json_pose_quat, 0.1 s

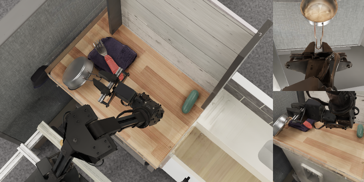R 246 84 124, -16 99 4, -99 -16 0, 14. Camera 100 -168 1037, 19 17 -97, 66 -75 0
{"arm": {"position": [0.246, 0.084, 0.124], "rotation": [0.467, -0.530, 0.446, 0.549], "gripper": 0.014}}

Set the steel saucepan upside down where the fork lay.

{"arm": {"position": [0.252, 0.058, 0.092], "rotation": [0.407, -0.593, 0.505, 0.476], "gripper": 0.000}}
